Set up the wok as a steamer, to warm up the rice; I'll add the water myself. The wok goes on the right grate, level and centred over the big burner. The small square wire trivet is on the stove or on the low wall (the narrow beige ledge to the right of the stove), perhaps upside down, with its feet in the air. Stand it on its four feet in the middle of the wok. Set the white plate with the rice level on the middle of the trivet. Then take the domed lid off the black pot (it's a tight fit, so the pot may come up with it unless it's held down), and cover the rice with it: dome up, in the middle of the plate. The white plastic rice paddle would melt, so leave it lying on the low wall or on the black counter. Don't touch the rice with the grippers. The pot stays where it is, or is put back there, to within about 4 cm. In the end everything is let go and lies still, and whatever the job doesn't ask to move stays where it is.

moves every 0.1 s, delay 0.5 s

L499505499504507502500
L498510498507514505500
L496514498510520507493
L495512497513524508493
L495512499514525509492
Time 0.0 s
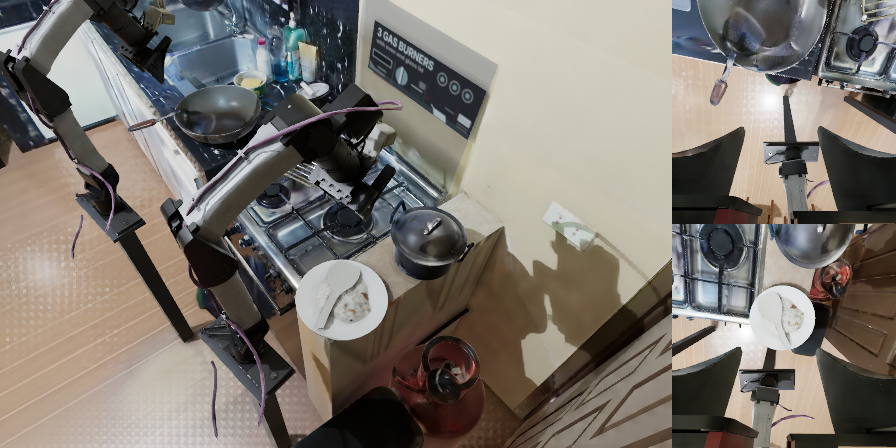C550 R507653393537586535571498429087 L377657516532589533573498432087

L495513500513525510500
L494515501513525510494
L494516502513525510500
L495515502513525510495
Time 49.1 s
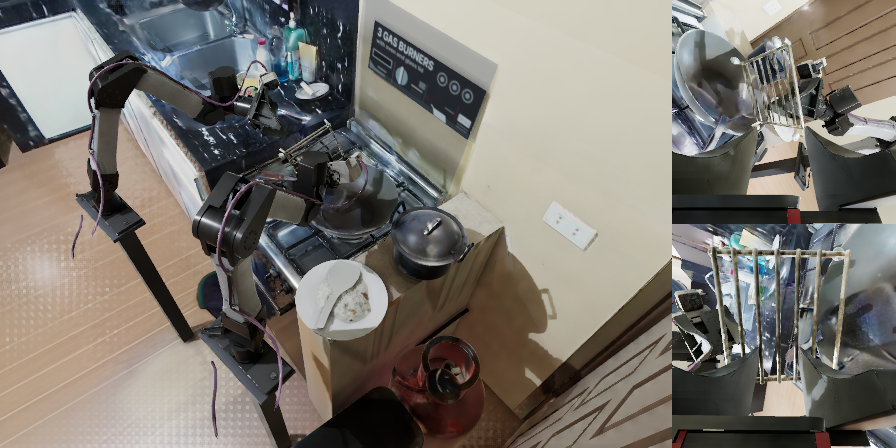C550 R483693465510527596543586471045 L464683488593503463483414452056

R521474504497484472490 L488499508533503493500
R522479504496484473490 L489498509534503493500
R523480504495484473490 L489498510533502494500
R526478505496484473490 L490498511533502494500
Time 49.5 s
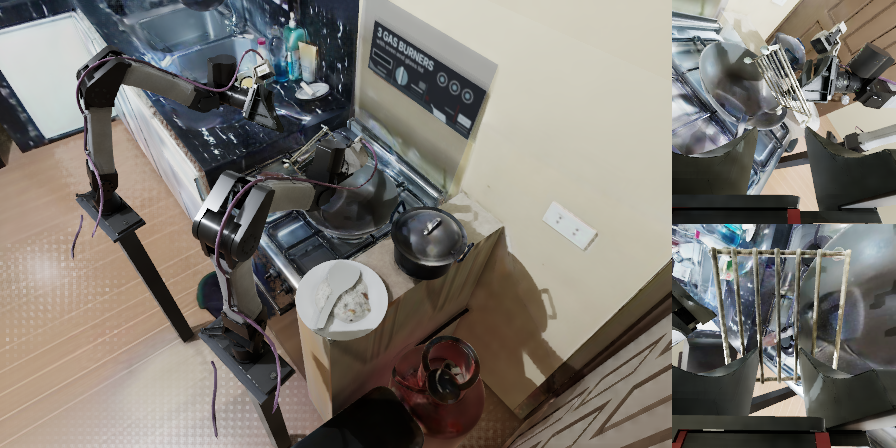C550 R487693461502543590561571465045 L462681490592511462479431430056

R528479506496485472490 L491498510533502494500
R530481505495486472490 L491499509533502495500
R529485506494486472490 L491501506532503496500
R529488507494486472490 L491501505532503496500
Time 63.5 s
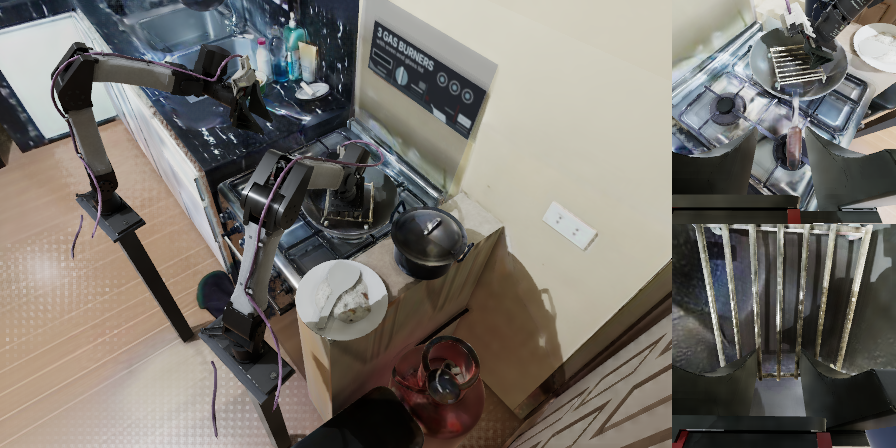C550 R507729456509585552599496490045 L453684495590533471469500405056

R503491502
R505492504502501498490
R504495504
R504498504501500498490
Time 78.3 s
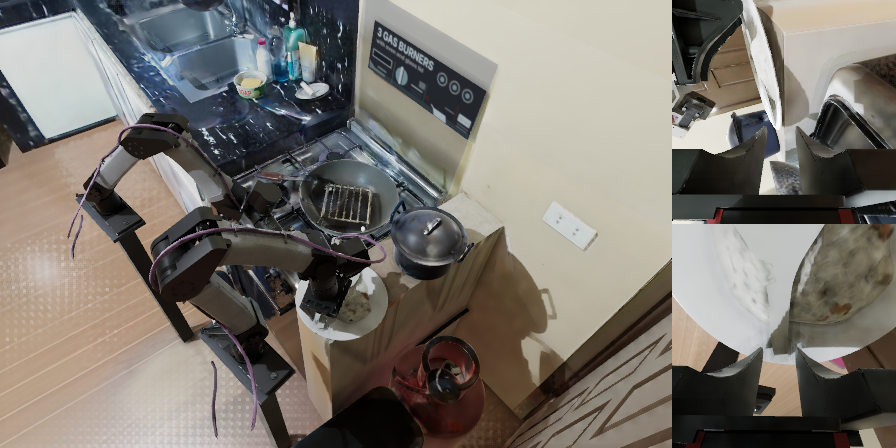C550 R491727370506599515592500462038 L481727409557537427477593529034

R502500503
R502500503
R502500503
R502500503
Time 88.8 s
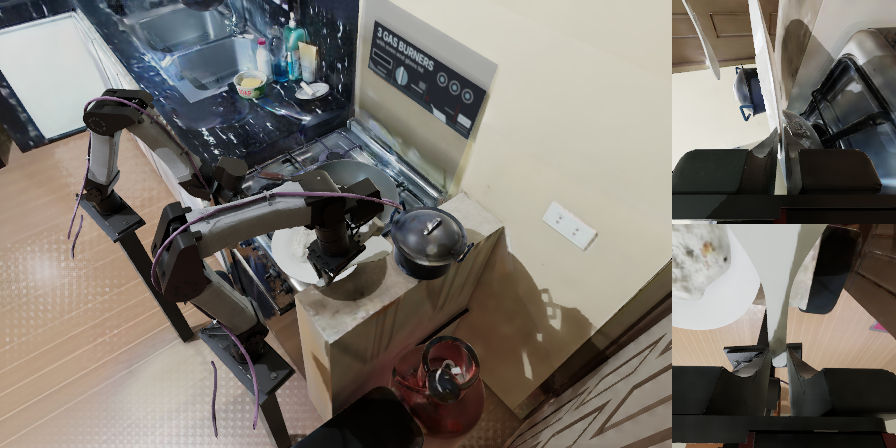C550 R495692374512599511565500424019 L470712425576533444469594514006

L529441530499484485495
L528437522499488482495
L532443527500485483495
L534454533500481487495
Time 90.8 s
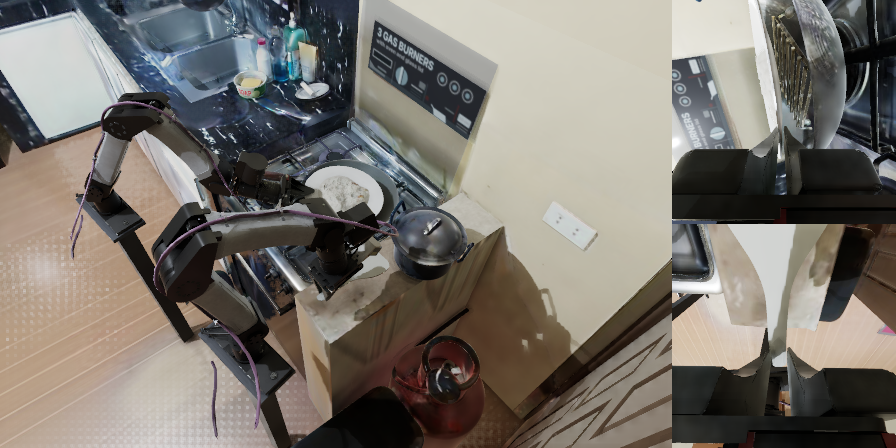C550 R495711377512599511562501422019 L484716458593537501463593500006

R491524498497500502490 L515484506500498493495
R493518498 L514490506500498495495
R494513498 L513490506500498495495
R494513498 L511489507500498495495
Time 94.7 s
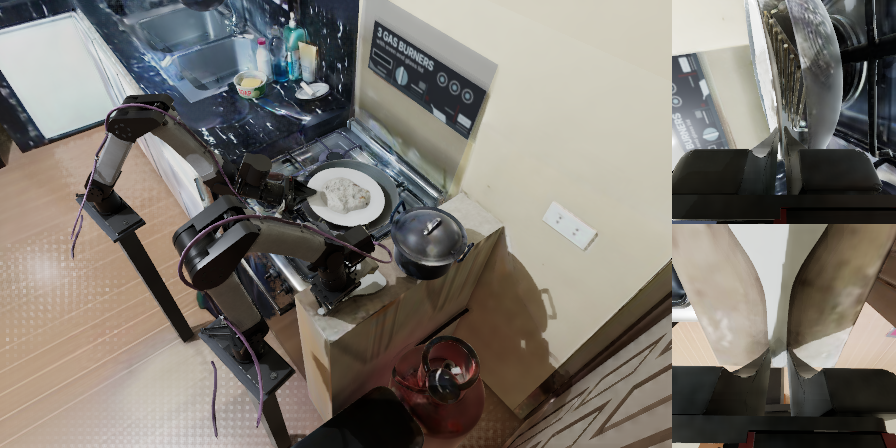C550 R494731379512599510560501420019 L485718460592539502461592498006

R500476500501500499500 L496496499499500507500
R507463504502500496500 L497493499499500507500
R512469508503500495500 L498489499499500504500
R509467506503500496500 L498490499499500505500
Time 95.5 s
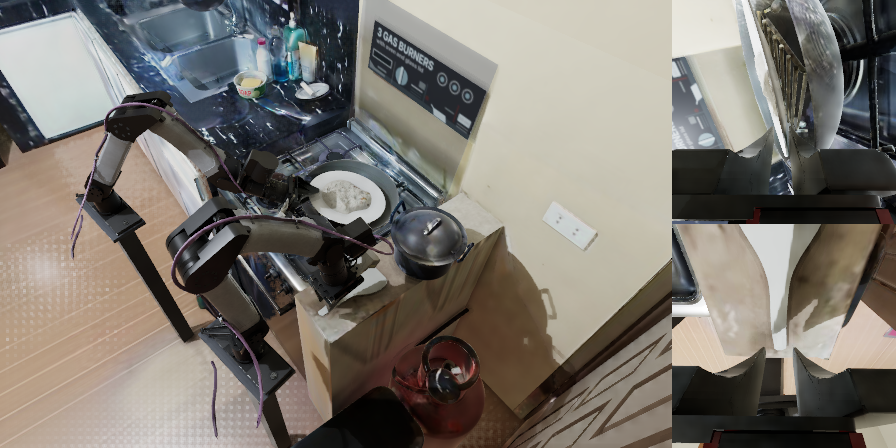C550 R496724380515598511561500421032 L487718460589546503454589499017

R524475511503498497500 L495502498497500509500
R526480511503498498500 L492499498497500507500
R527482511503497498500 L488497498497500507500
R531480513505497497500 L485494497497500507500
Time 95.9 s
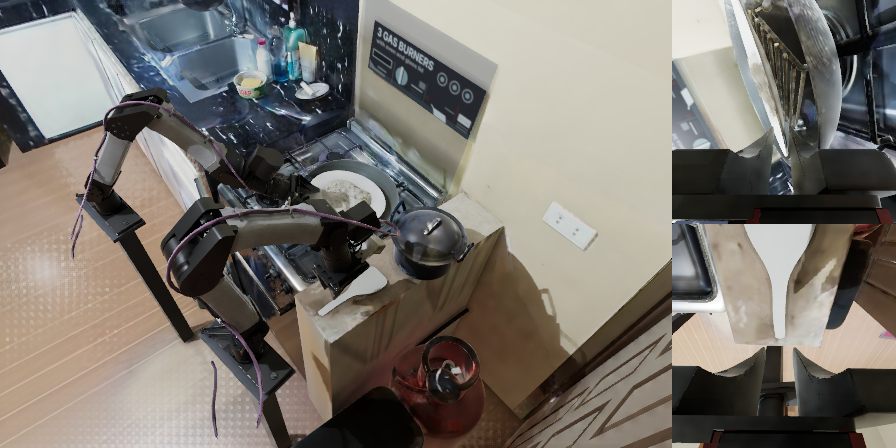C550 R499714382516598512561500421032 L487718461584554503446584499018

R530480515505496497500 L477490495497500505500
R530480516506495497500 L469489494497501504500
R529481517506495497500 L457497493497501506500
R529481517506495497500 L455496491498501507500
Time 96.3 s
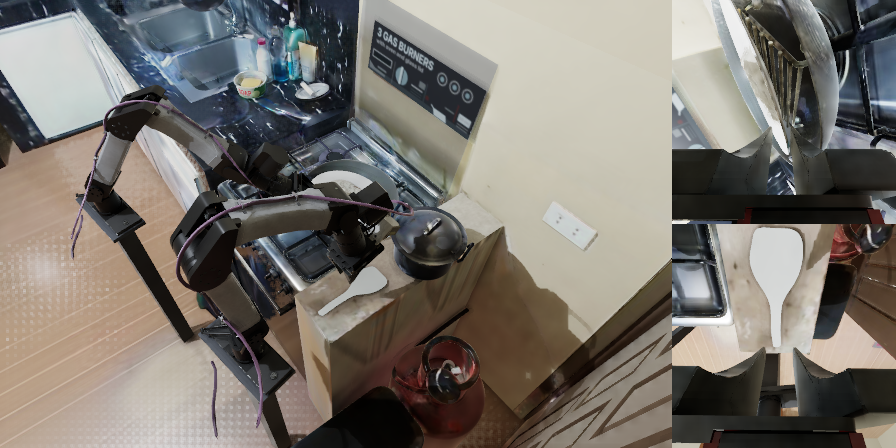C550 R510704388524596516561498421032 L485719461578563504437578499021

R529481517506495497500 L456494489498502508500
R530481517506495497500 L458490489498502508500
R530481517506495497500 L458487490498503507500
R530482517506495497500 L459487493498504507500
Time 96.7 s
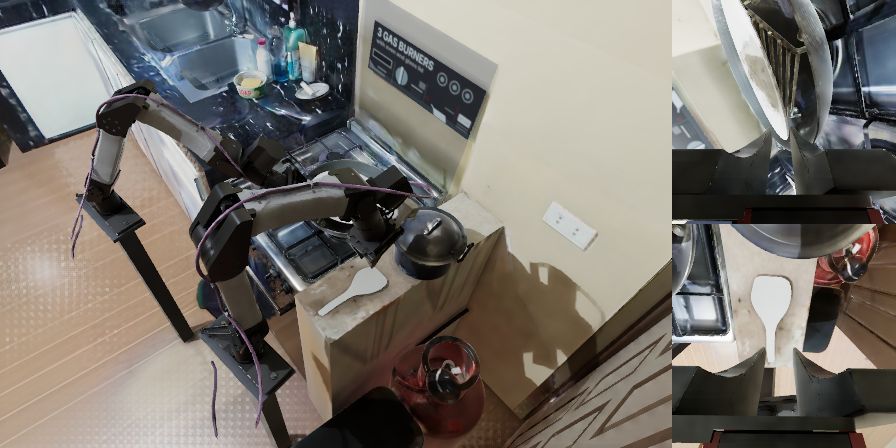C550 R520698393529593521563498422032 L481713461578563504437578499021

R530482516506495497500 L459489495498506508500
R530482516505495498500 L459492494498511509500
R530482516505495498500 L459493492498515509500
R530483517506495497500 L459494493498518508500
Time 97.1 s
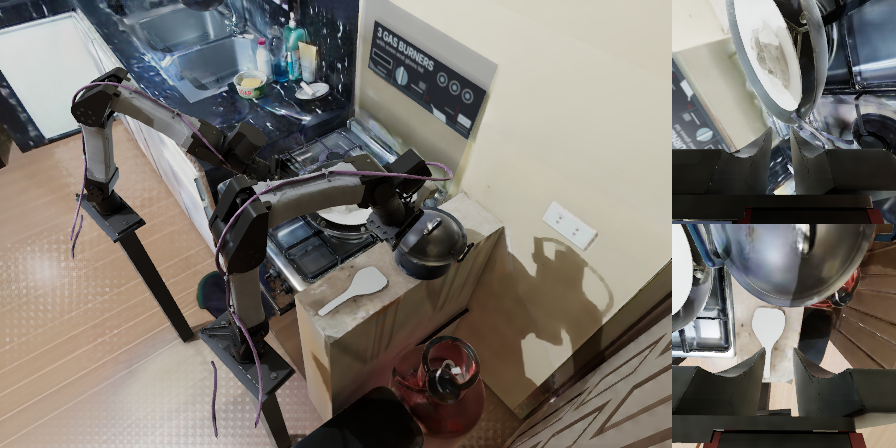C550 R532691400535590528566498425032 L472703461578563503437578499021

R531490517506495497500 L470505492498514508500
R529497515505495498500 L480518489497510508500
R524503513503496500500 L486530489497507510500
R517512509502497501500 L488531490497505510500
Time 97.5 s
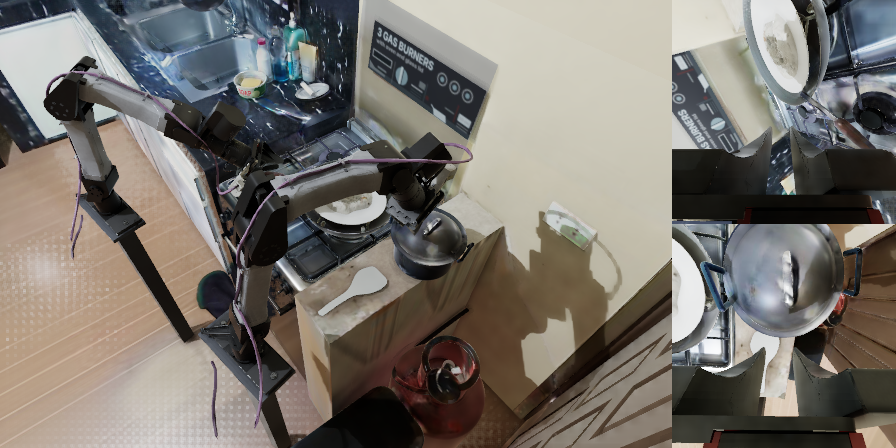C550 R545683407540585534568498427032 L461688461577563499437577504021

R511516505501497502500 L489528492497504509500
R507516503501497502500 L490527492497503509500
R505516502501498503500 L491526493497503509500
R504515501501498503500 L491525493497503508500
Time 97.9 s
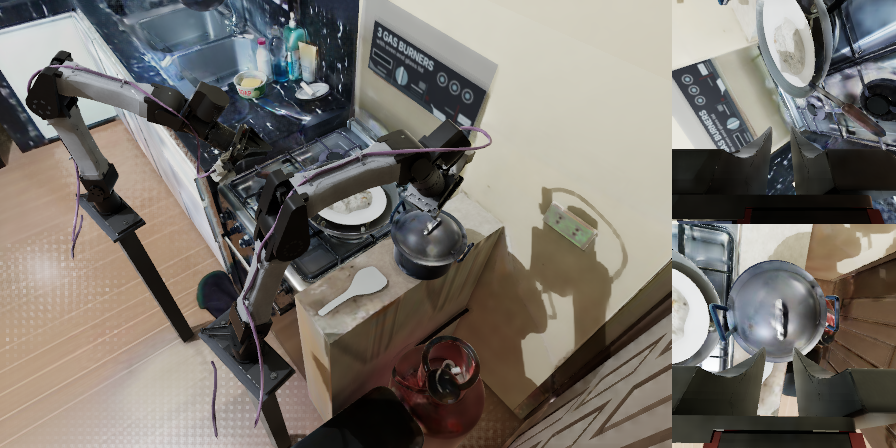C550 R554680413543581539570497429032 L457681461579561493439579509021

R503516501501498503500 L492524492497503508500
R503516500501498503500 L492523493497503508500
R500514499500498503500 L492523493497503508500
R498514498500498504500 L493523493497503508500
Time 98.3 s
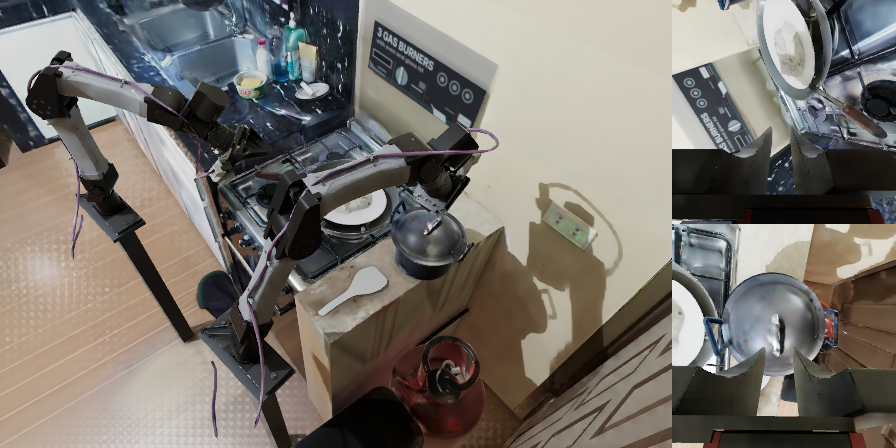C550 R559684415543581540571497429032 L457681460578561491439579510021

R496514499499498505500 L493523493497503508500
R494515502499497505500 L492523493497502508500
R494514503500497504500 L492523493497502508500
R494512502500497504500 L492523493497502508500
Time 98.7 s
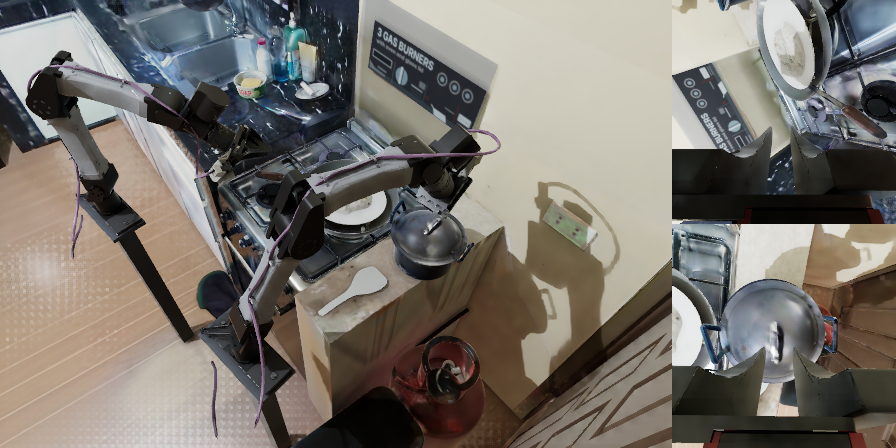C550 R560685416543580541571497430032 L457681460578561491439579510021

R494511500500497504500 L492523493497502508500
R494511500500497504500 L492523493497502508500
R494511500500497504500 L494520494497502507500
R494511500500497504500 L496518495498502506500
R494511500500497504500 L497516496498501504500
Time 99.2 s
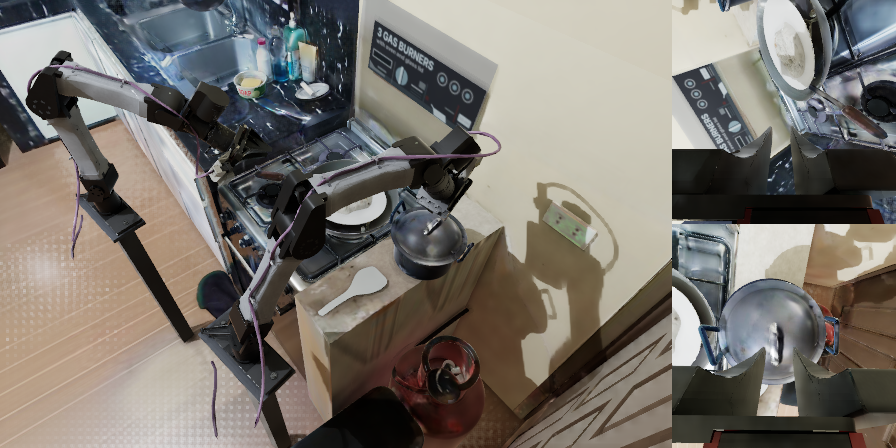C550 R560686416543581540571498430032 L457681460578561491439579511021

R494511500499498504500 L497514497499500504500
R496508500499498503500 L497513498499500504500
R497506500 L497513498499500503500
R497505499 L497513498499500503500
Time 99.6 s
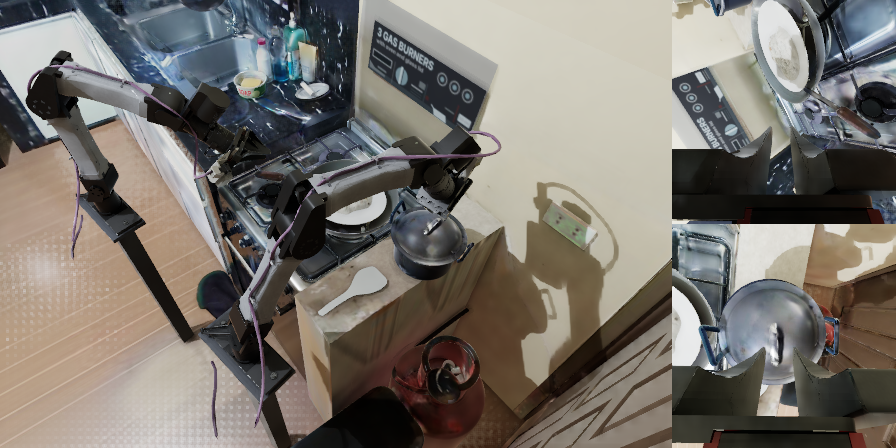C550 R560686417543581541571498430032 L456683459576564489437577511021

R498504499 L497513498499500504500
R498504499 L497514498499500504500
R498504499 L497513498499500503500
R498504499 L497513498499500503500
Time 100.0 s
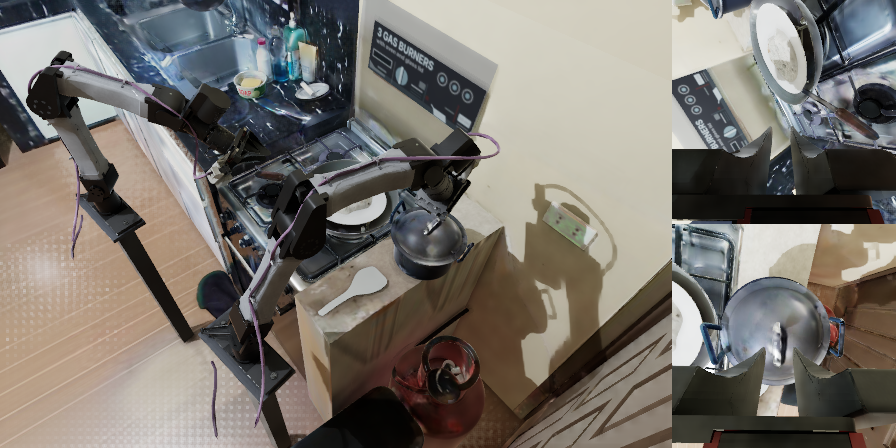C550 R560688417540581542573499431032 L456683459576564489437577511021

R498503499 L497514498499500504500
R498503499 L497513498499500504500
R498502499 L497513498499500503500
R498503499 L497513498499500503500
R499503499 L497514498499500504500
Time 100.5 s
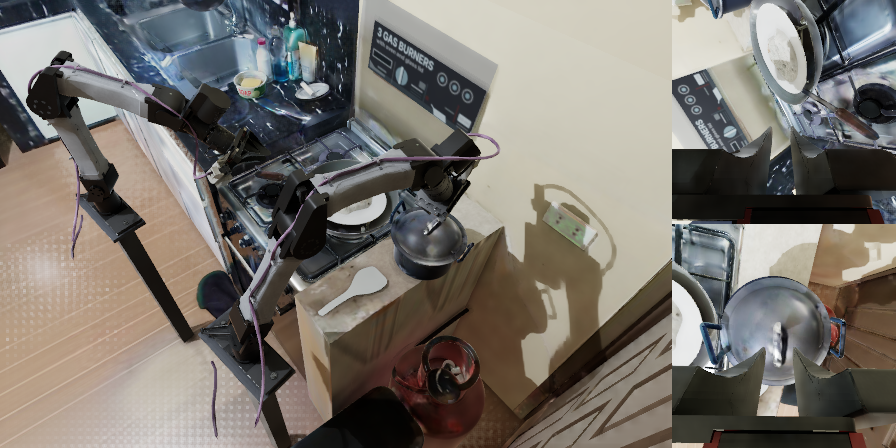C550 R559688417540582542573499432032 L456683459576564489437577511021

R498502499 L497514498499500504500
R498502499 L497513498499500503500
R499503499 L497513498499500503500
R499503499 L497513498499500504500
R498502499 L497514498499500504500
R497503499 L509519491499497505494
R496504498 L520526483499494507494
R495505497 L529529479499491507500
R496503498499501501500 L523520485499491505500
R498498499 L523517489500488505494
R500495499 L527516489500487505494
R500495498 L532520484500486505500
R500495499 L521520490500488505500
R500494499 L520521491501487505500
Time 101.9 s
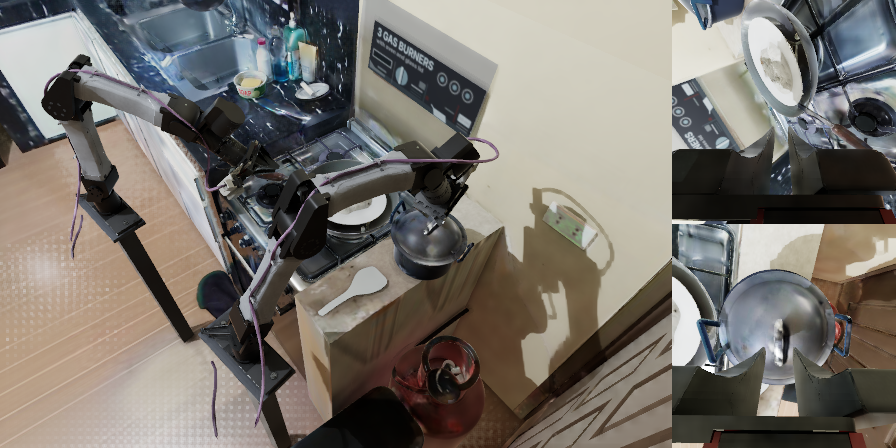C550 R558691416538583541573500432032 L462691453572569489432573508016

R499494499 L524520491501486505500
R499493499 L531522487501485504500
R498497499502501498500 L528531488501486505490
R496500498502502497500 L526535491501486505490
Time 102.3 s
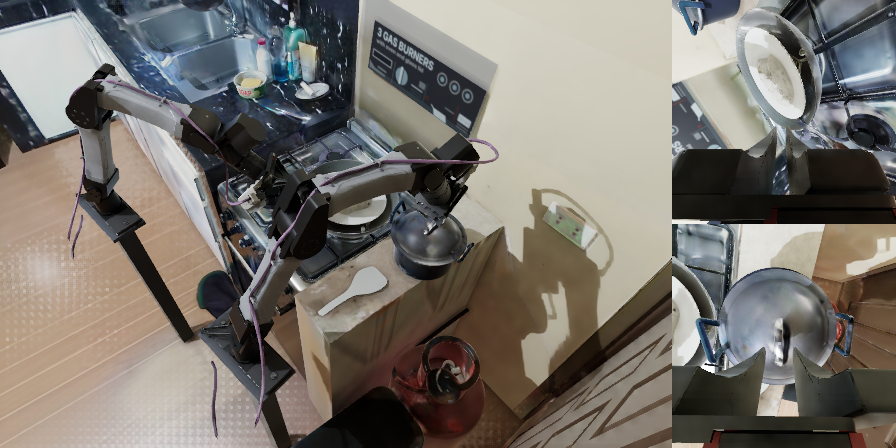C550 R558691416537583541573500432032 L473697447568573495427568500010

R494498498502502497500 L518529496501488504500
R495489498502502496500 L514527499501489503500
R497488499502502497500 L511525500501490502500
R498490499502503497500 L511524500501492502500
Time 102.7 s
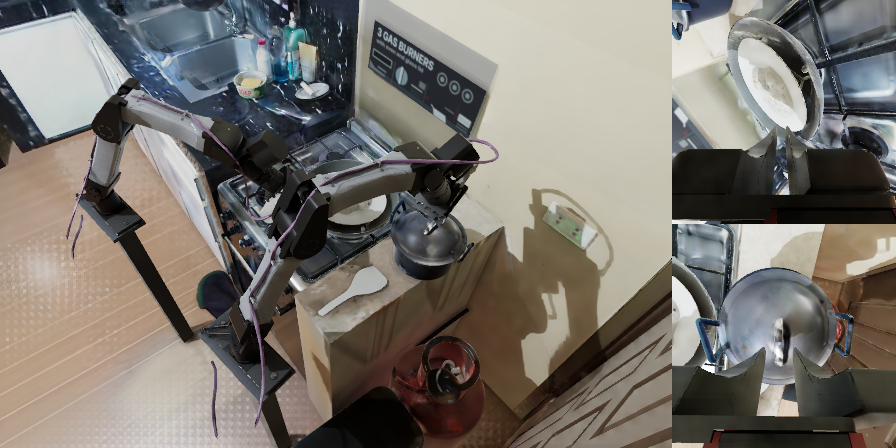C550 R558691416537583541573500432032 L481702443565576502424564493005

R498490499502503497500 L506522500501494502500
R498493499502502497500 L502517500502496502500
R498496499501502498500 L500510500502497501500
R498496499 L499506504502497501500
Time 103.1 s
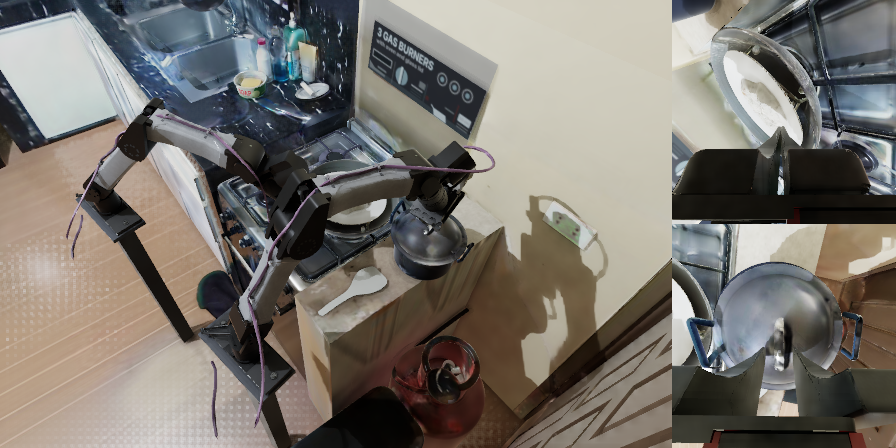C550 R557695416538583541573500432032 L488711441560579508422561484000

R498496499 L497506507502496501500
R498496499 L497506509502496502500
R499498499 L497507507502497502500
R501501500 L498506506502497501500
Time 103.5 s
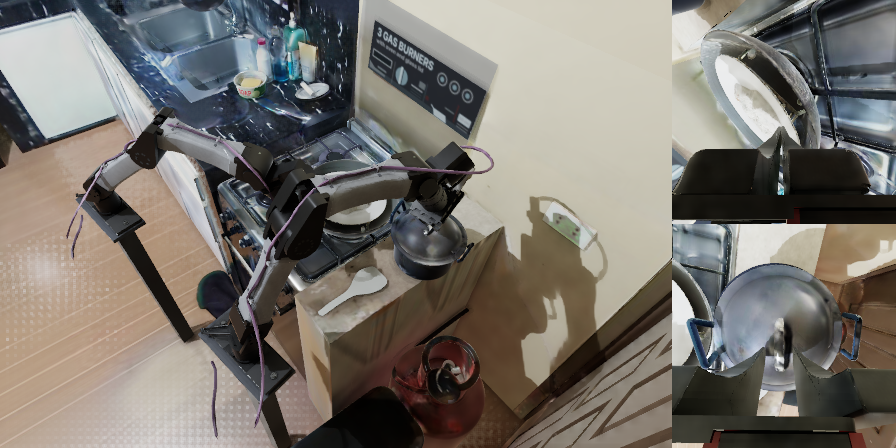C550 R557695416539582542573500432032 L490715441559580510422560481000

R502503500500502501500 L499505505502497501500
R502504500 L499505506502497501500
R502504500 L499505506502497501500
R502504500 L499506505502498501500
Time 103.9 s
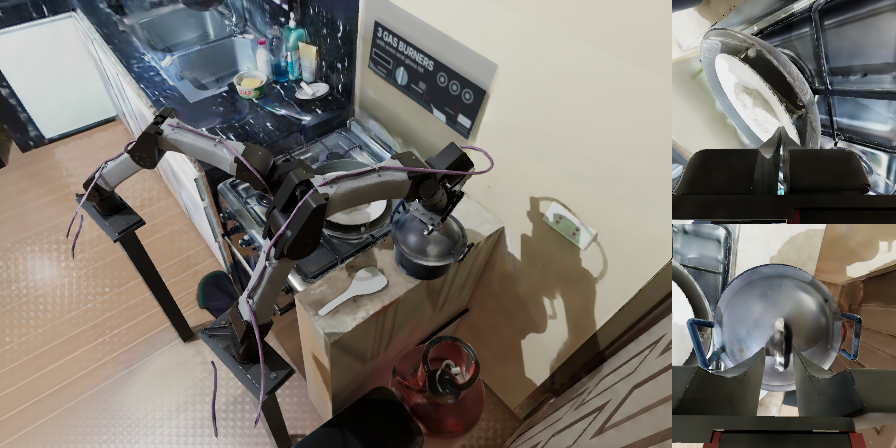C550 R557695416539582542573500432032 L490715441559580511422559481000

R502504500 L499505505502498501500
R502504500 L499506505502498501500
R502504500 L499506505502498501500
R502504500 L499505505502498501500
R502503500 L499506505502498501500
R502503500 L499506505502498501500
R502503500 L499506505502498501500
R502503499 L499506505502498501500
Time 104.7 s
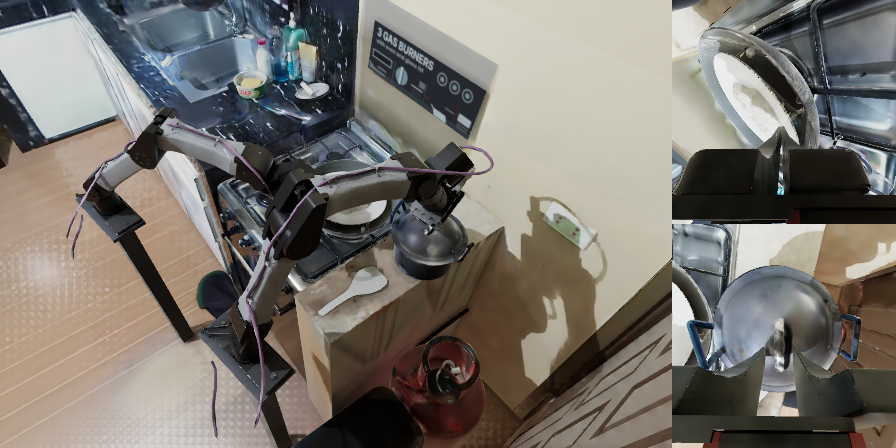C550 R558695416540582542573500431032 L489715442558581511422559480000

R502503499 L499506505502498501500
R502503499 L499506505502498501500
R501503500 L499506504
R501503500 L499505503
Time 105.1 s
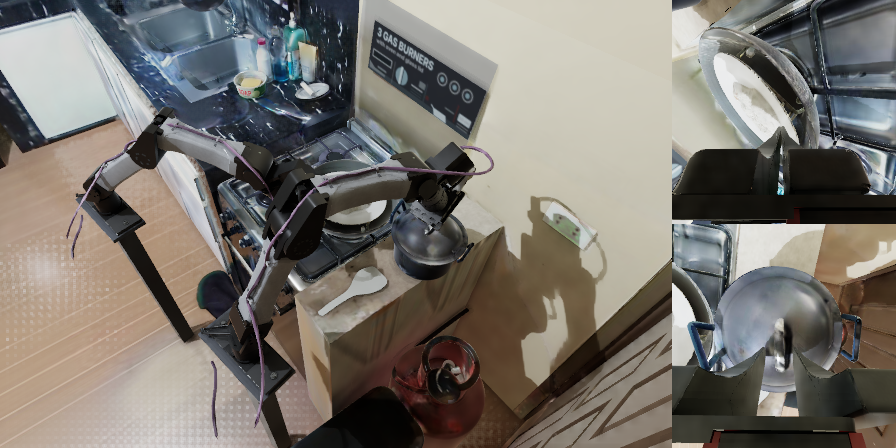C550 R558695416540582542572501431032 L489715442558581511422559480000

R501503499 L499505503
R501503499 L499505502
R501503499 L499505502
R501503499 L499505502
R500503499 L499505502
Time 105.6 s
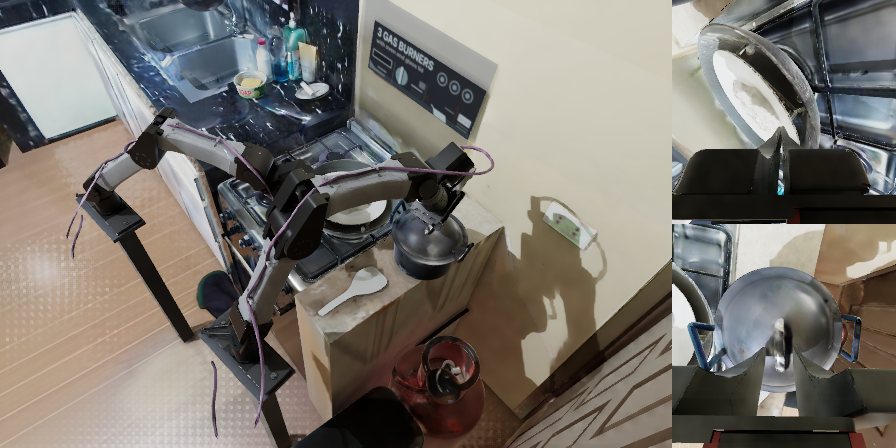C550 R558695416540581542572501431032 L489715442558580512422559481000

R500503499 L499505502
R500503499 L499503502
R500503499 L499502501
R500503499
R499503499 L499502501
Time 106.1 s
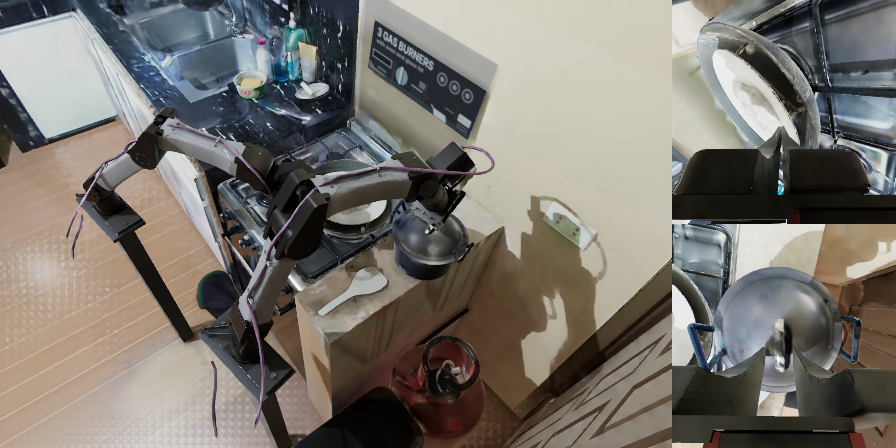C550 R558695417540581542572501431032 L489715442558580513422559480000

R499503499
R499503499
R499503499
R499503499
R499503499
R499503499
R499503499
R499503499499501500469 L498512503501500502500
R499503499499500500469 L497520506501499503500
R499504498499500501487 L496526507501499504500
R498505498499500501490 L495525507501500504500
R498505498499500501490 L496519504501500503500
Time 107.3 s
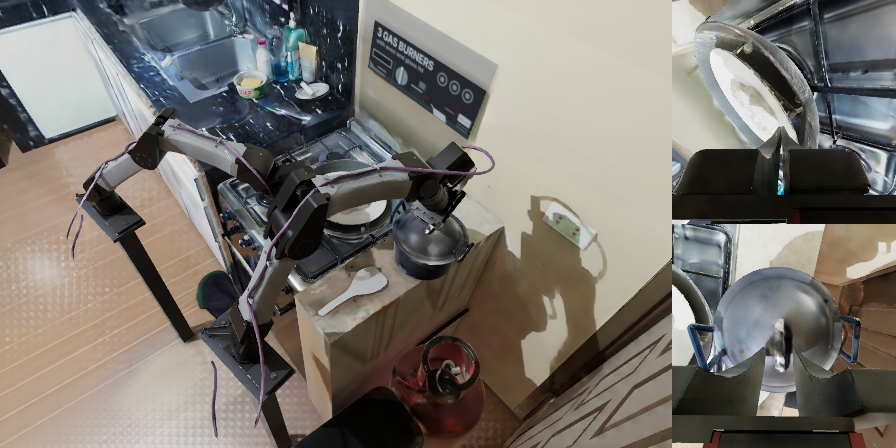C550 R558695417540581542572501431032 L489716443558581513422559480000

R498506498499500501490 L495520502500501504500
R498506498 L496518502500501504500
R498506498 L498518503500501504500
R498507498 L500517503500501503500
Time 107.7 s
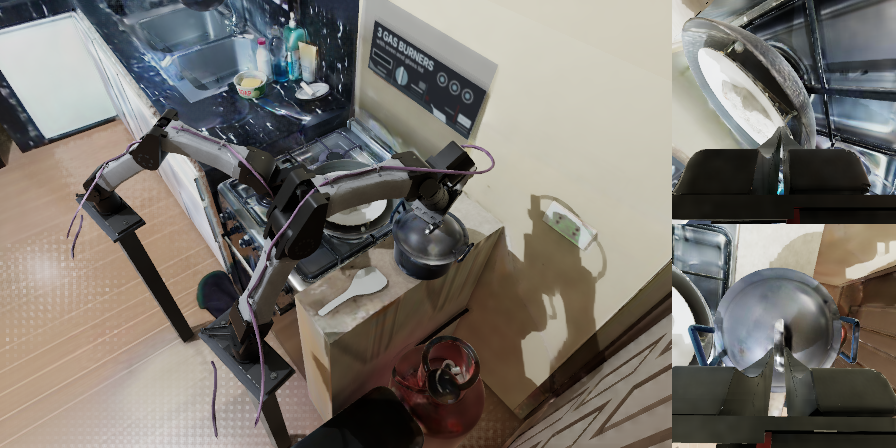C550 R558695417540581542572500430012 L489720444557581514422559480000

R498507498 L503516503500501503500
R499504499 L503514501499502502500
R499501499 L504512498499503502500
R499500499 L503511496499503502500
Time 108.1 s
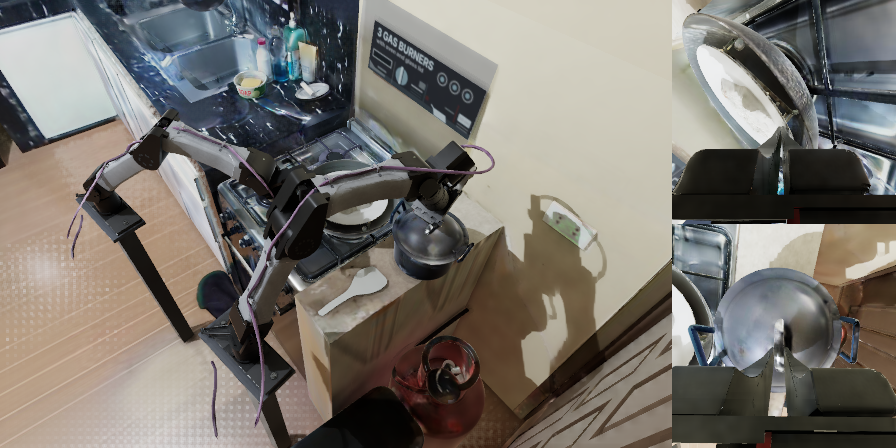C550 R558695417540581542572500430012 L490720445558580515423560479000

L503510494498503502500
L502509493498504502500
L501509493498504502500
L500509493498504502500
